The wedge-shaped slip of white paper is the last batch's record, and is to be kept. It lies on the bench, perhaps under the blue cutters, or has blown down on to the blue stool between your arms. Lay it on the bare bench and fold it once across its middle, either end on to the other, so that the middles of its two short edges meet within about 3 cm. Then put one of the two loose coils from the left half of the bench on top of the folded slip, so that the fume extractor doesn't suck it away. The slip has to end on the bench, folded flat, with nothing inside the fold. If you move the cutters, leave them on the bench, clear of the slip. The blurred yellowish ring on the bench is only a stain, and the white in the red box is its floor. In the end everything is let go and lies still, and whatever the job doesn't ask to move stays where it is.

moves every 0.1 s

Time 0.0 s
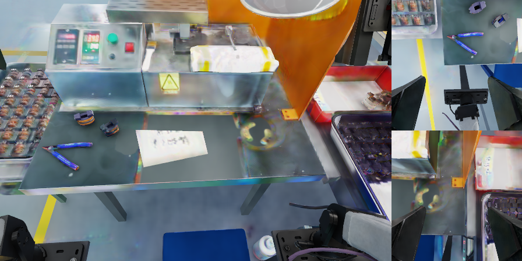C553 R583561348495555583600498507087 L407563337500589545600498504087

L513507501500500500494
L527513502501499500494
L537518502
L530508502505497501500
L526504504507494501493
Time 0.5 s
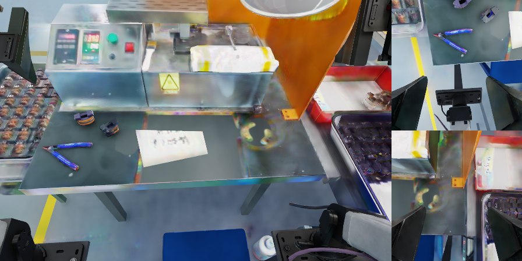C553 R583561348495555583600498507087 L418571337502591542600497500081

L528506506507493502493
L535512505506494501500
L527509505505494501500
L525507506506493501494
L527507507507493501494
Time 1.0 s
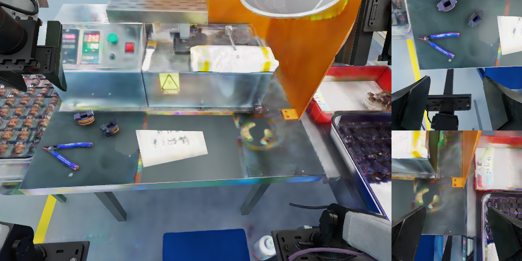C553 R583561348495555583600498507087 L431577338500590543600499502072

L535512505506494501500
L526508504506494500500
L525507506506493500493
L528509507506493500493
L535514507505494500495
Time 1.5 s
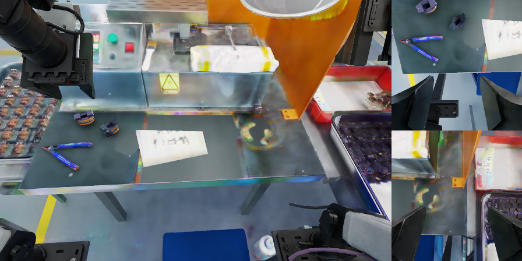C553 R583561348495555583600498507087 L444582338499589546600499504064

L528514507504494500500
L527516509503493501493
L529516509504493501494
L536519508504494501500
L527516507503494501500
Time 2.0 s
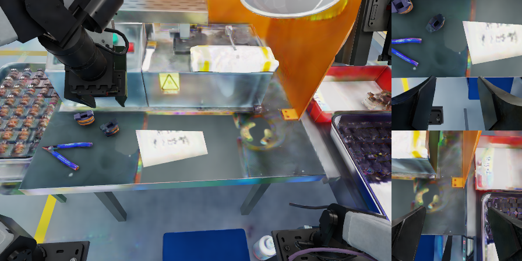C553 R583561348495555583600498507087 L458589339498588547600499505058

L527516508504494501493
L529516508504494501493
L536518507504495501495
L528516507503495501500
L528513508504494501494
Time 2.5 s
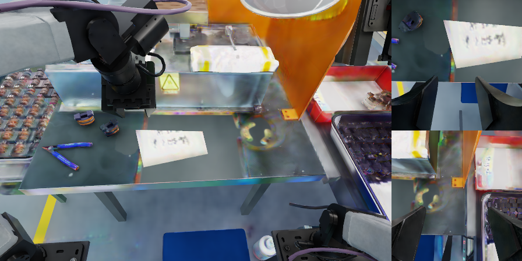C553 R583561348495555583600498507087 L471597340495588547600501508051

L531510510505494500494
L539512510506495500500
L533507510506496499500
L532507511506495499493
L534506512506495499493
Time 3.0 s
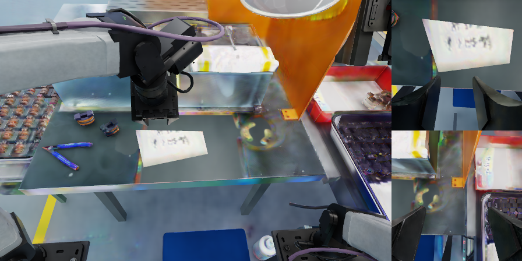C553 R583561348495555583600498507087 L483604341493587548599502511043

L539508512506495499495
L532509509505496500500
L527507508505496500494
L522504508505496500494
L522502509505496500500
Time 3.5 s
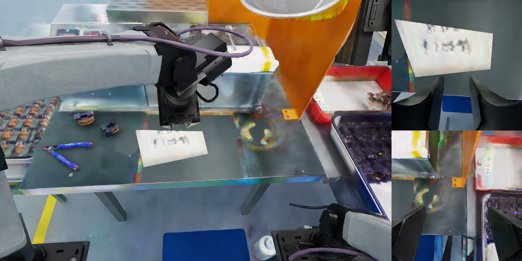C553 R583561348495555583600498507087 L495610342493586550599501513035

L519502507504497501500
L516502506504497501500
L511501505504498502500
L509501504503498502500
L508501504503498502500
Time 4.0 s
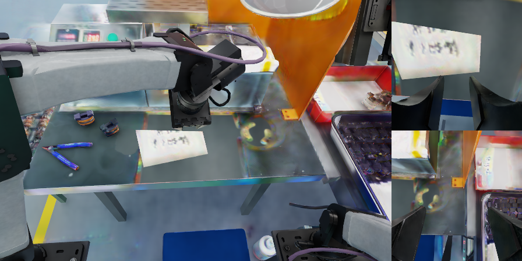C553 R583561348495555583600498507087 L501612343493586551599500514035

L508501504503498502500
L508501503503498502500
L506500503502499502500
L504499503502499502500
L501498503502499502500
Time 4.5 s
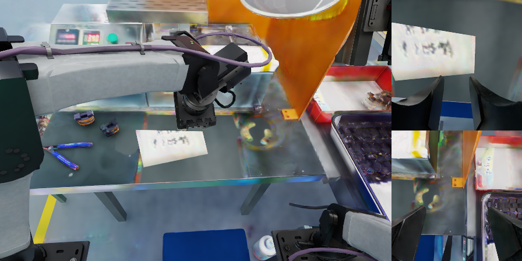C553 R583561348495555583600498507087 L503613343493585552599499515035

L500498502502499502500
L500498502502499503500
L500498502502499503500
L499498501502499503500
L497499500
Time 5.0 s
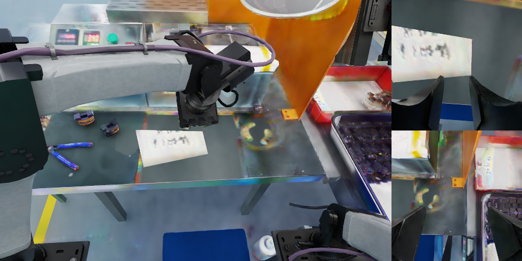C553 R583561348495555583600498507087 L505612344493584554599499515035

L497500499
L497500499
L498501499
hold
hold
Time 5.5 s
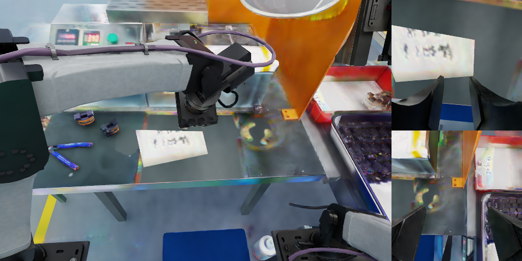C553 R583561348495555583600498507087 L504612344491584554599501516035

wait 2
L506515500
L511528500
L514537501
L513539501500499499500
L510534502
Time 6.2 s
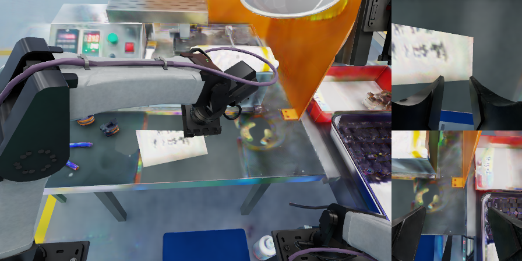C553 R583561348495555583600498507087 L506622343489585552599504515035

L508527503501498497500
L507519504502499497500
L505517503502499497500
L504517502
L502518501
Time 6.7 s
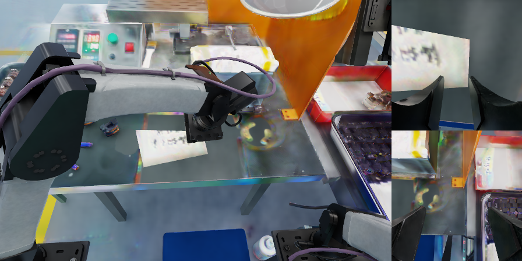C553 R583561348495555583600498507087 L508628344489584553599502517035

L502516501
L501516501
L500515501
L500513500
L500513500
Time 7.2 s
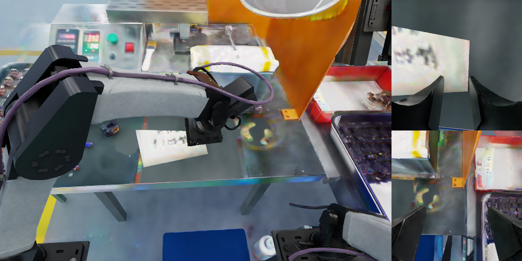C553 R583561348495555583600498507087 L509631344490584553599501517035

L500512500
L499511500
L499510500
L499508500
L499508500
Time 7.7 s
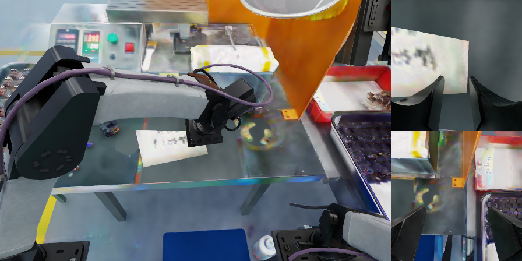C553 R583561348495555583600498507087 L509632344490584553599501517035

L499508500
L499507500
L500504500
hold
hold
